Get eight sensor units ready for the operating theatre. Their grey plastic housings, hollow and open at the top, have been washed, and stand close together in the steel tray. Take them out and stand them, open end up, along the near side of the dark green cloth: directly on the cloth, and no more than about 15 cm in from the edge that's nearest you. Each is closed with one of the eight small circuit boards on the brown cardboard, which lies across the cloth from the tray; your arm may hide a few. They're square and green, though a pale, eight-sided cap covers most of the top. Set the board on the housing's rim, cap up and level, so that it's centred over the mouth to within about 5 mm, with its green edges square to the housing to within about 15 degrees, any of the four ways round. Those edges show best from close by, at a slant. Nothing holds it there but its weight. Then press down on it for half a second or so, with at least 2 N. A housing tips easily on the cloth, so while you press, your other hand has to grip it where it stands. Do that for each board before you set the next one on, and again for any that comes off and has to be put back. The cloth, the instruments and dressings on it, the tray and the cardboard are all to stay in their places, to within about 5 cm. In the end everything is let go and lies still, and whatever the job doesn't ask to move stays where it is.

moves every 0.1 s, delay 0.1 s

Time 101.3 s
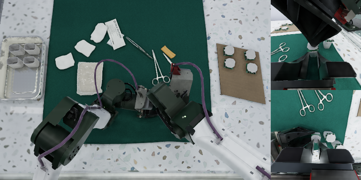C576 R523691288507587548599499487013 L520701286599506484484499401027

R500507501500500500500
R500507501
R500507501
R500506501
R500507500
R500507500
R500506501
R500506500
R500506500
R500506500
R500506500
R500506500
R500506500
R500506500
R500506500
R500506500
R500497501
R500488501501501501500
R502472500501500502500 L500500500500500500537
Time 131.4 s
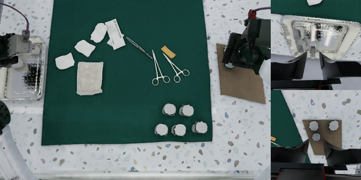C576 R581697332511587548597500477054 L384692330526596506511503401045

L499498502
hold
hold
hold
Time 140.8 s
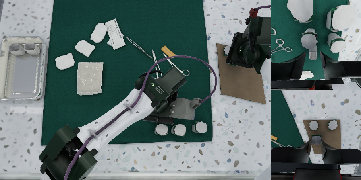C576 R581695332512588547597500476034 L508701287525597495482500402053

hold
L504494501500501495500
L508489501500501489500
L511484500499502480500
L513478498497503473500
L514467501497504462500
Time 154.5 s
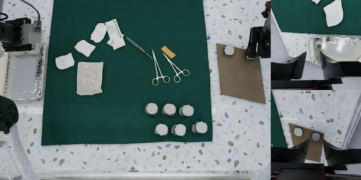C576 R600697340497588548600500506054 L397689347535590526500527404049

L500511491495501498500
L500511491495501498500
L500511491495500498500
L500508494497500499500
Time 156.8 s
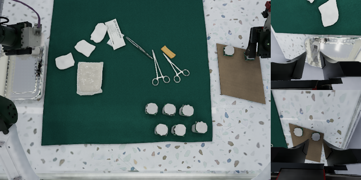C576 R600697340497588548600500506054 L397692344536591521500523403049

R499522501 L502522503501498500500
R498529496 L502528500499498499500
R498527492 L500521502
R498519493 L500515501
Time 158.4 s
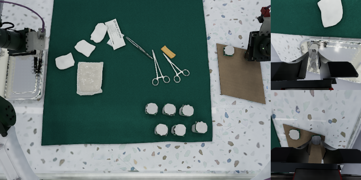C576 R601704340498587549600500506034 L397699344536591522502523403030

R499493500 L500493500
R500486500500500500490 L500486501501501500490
R500478500 L500473501503500501490
R501470502 L500462501504500501490
R501469503 L501458500504500501490
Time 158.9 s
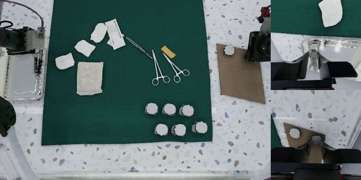C576 R600703339497588547600501506034 L397697344536591523502523403029

R501469504 L500449501505500501490
R501474503503500499490 L500454501505500501490
R501476504504500499490 L501463498503501501490
R502477505504500499490 L502478495
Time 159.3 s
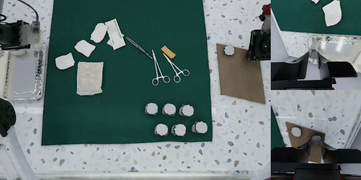C576 R600701339496589545600501506034 L396687346535590527502528404029

R502478506505500499490 L502486495
R502478506505500499490 L502492497
R502479506505500499490 L501494498
R502479506505500499490 L501494499
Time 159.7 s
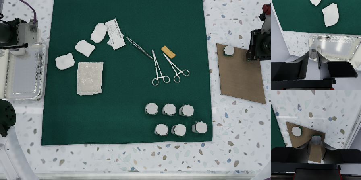C576 R600701339496590544600501506034 L396684345535590526502527404029

R501481506505500499490 L501494500
R501485504504500499490 L500495501
R500493502 L500496501
L500496501
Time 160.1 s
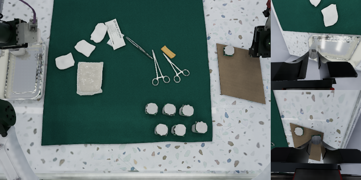C576 R601695340497587548600500506034 L397683344535590526502527404029

R500505500 L501502500
R500505500 L501504499
R500505500 L501503499
R500505500 L501503499
R500505500 L501503499
R500505500 L501503499
R500505500 L501503499
R500505500 L501503500
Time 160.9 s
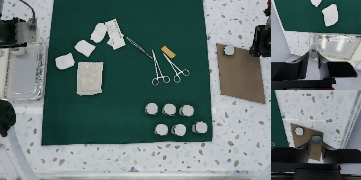C576 R601694340497587549600500506034 L397682345534590527501528404029

R500505500
R500505499
R500505499
R500505499
R499505499
R499505499
R500504499
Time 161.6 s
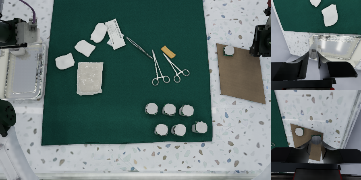C576 R601694341497587549600500506034 L397682344535590526501527404029

R500502499
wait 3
L501495500502499500490
L503489500504499500490
L508484495504499500490
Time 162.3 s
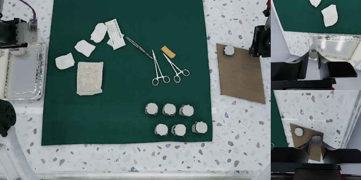C576 R601695340497587549600500506034 L397684344535590525501527404029

L512471494507500501490
L523461487509500502490
L532459480509500502490
L546466469506500501490
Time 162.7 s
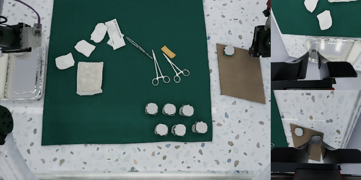C576 R601695340497587549600500506034 L402682339536590524500526403029

L554472464504499501490
L559483459502499501490
L561489455500498501490
L559495454499498502490
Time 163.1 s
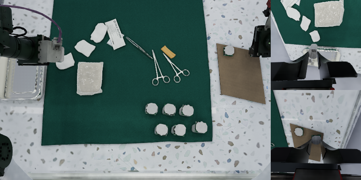C576 R601695340497587549600500505034 L422676325539590522495525403029

L558497455499497502490
L558501455499496502490
L558505455499496502490
L558508455499495502490
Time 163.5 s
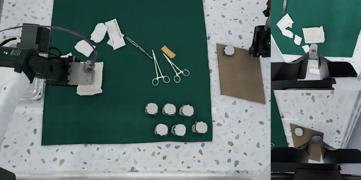C576 R601695340497587549600500505034 L445677308540590515491520403029

L558510456499495502490
L559511457499494502490
L559512457499494502490
L560510457499494502490
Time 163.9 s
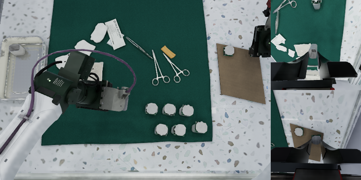C576 R601695340497587549600500505034 L467681291539592508486515402029

L561508458500494502490
L559509462501494501490
L557513466502494500490
L546524478502494501490
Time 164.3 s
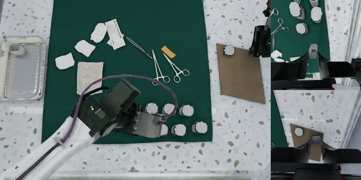C576 R601695340497587549600500505034 L488683274539592503481512403029

L537534489502493502490
L522538499503493502490
L514537504504494501490
L504530507504494501490
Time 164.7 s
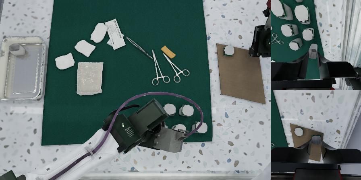C576 R601695340497587549600500505034 L500691267538593501480509402029

L501524508504495501490
L500516507504496501490
L499511507504497501490
L499508507504497501490
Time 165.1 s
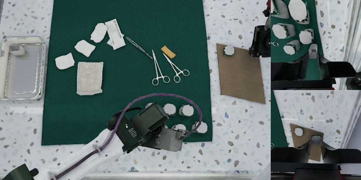C576 R601695340497587549600500505034 L501697267537593502482510402029

L498507507503497501490
L497507506503497502490
L496508505503497502490
L496507505503497502526
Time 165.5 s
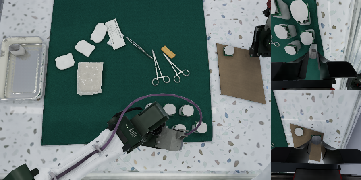C576 R601695340497587549600500505034 L501697267538592504483511402029

L497505503502498501526
L500501503501499500522
L501499502
hold
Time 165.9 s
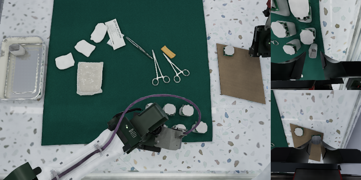C576 R601695340497587549600500505034 L500699268536593506485513402054

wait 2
R496490496502501500490 L504496499499501495500
R491481492504502500490 L507492497498503490500
R480471481505503500490 L509489496496505482500
R471457478508504499490 L510484494494507476500
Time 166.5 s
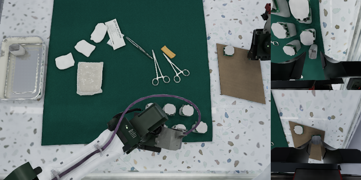C576 R599697336497589546600502504034 L501700268539592505484512402054

R457450470510504498490 L511477497493508467500
R448451464509505499490 L515471500493509460500
R446461456507507498490 L514472500492511453500
R447469453505509498490 L513474499492512449500
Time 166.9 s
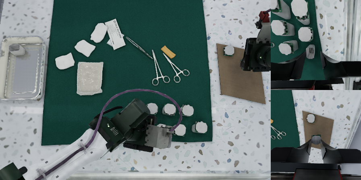C576 R585685323498587549600501502034 L499700266559581496486506401054

R448480450503511498490 L510476501493511448500
R447486449502512499490 L509474503495511448500
R446493447501512500490 L510475505498509453500
R445498445500513500490 L508481504498508459500
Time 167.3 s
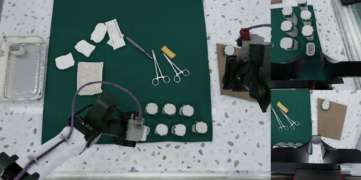C576 R566679307501586551600500498034 L497700267586550489486501401054

R445501444500513499490 L506484501499507467500
R445502444500514499490 L504483501500506471500
R446502444500514499490 L503482502501505476500
R448501445500515499490 L501484501501504479500
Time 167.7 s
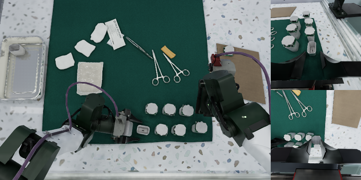C576 R545679288502586550600501495034 L498702268596525487486499401054

R449501445500514499490 L501486500501504483500
R448499445501514499490 L500488499501504486500
R443504455501512498490 L499489499501503490500
R436508466502511498490 L498491499500503492500
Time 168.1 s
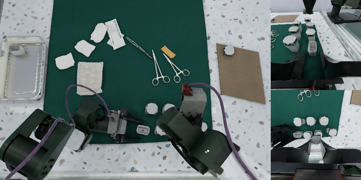C576 R525680268503588548600502492034 L498703269598512486486498401054

R441514484502509498490 L498492499500502495500
R450517495503507498490 L498494498500502496500
R466512505503506498490 L498494499501502497500
R476507509504504498490 L497494499501502498500
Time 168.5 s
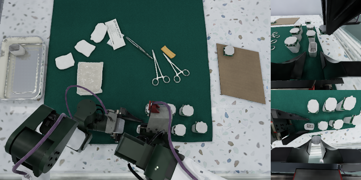C576 R506686260505589545599500488034 L498702269599508486486498401054

R486501508504503499490 L497496498
R493498506504501499490 L497497498
R497496505504501498490 L497497498
R497496506504501498490 L498497498
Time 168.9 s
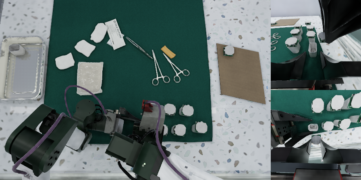C576 R502688260507589545599500485034 L498701269599507485485498401054

R497496506504500498490 L499498499
R498496506504500498490 L500498500
R499498504503500498490 L501498501
R501499503502500498490 L501498501
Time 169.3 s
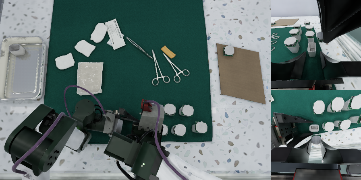C576 R501687261507588547599501485034 L497701268598506484484498401054

L501498501
L501498501
L501498501
L501498501
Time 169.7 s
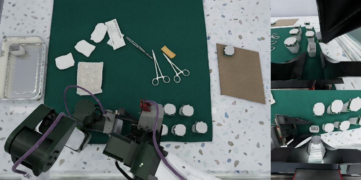C576 R501687262508587549599500485034 L497701268598506484484498401054

hold
hold
hold
hold
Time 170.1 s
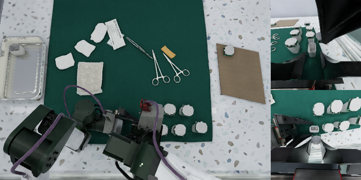C576 R501687262508587549599500485034 L497700268598506484484499401054

R497503506 L500501501500500500461
R496505513500498501490 L500501501500500500461
R496511521 L500501501500500500472
R497515526 L500501501500500500488
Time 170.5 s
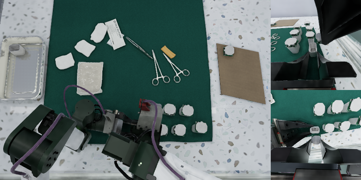C576 R500688263508587549599499485034 L497700268598506484484498401028

R498517522500499501490 L500500501500500500488
R499518514499499501490 L500500501500500500488
R498512505
R500509502
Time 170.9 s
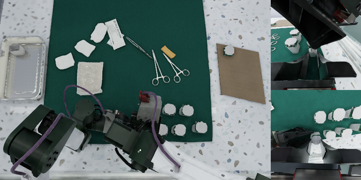C576 R500692269509587549599499484034 L497700268598506484484498401028

R501508499
R503508499
R503508498
R503508498
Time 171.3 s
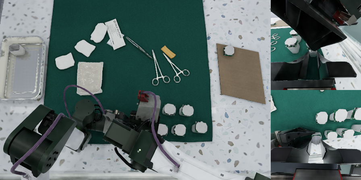C576 R499692270508586550599500485034 L497700268598506484484498401028

R503507498
R502505499
R501503499
hold
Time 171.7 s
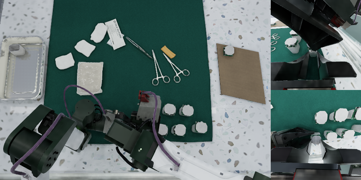C576 R500693269508587549599499486034 L497700268598506484484498401028

hold
hold
hold
R500500500500500499514
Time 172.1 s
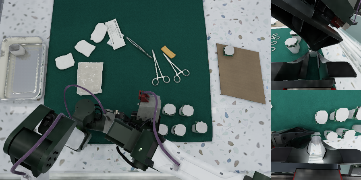C576 R500694269507587548599500486034 L497700268598506484484498401028

R500500500500500499513
R500500500500500499511
hold
R500498500
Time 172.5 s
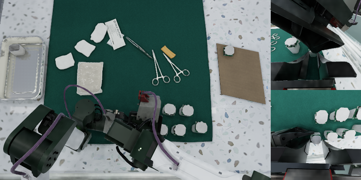C576 R500694269508587548599499486046 L497700268598506484484498401028

R500498500
R500486501
R500475501
R499470504
R499470505
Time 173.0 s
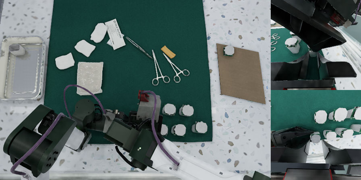C576 R500692269509588547599498486046 L497700268598506484484498401028

R502477504
R503483503
R502487503
R500488503502501503500
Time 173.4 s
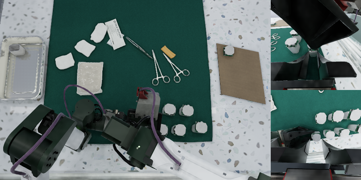C576 R500688270510588547599497486046 L497700268598506484484498401028

R498491504502501504467
R497494504503501504467
R497499504503500504476
R497504503503500504500
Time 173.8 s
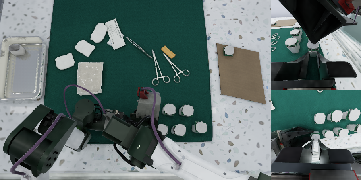C576 R501688270510588547599496486014 L497700268598506484484498401028

R498507503502500503500
R500509502
R499507502
R500509501
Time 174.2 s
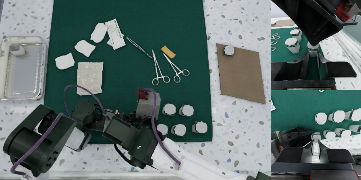C576 R500690270508588548599498486013 L497700268598506484484498401028

R501509501
R501509501
R501507501
R501507501
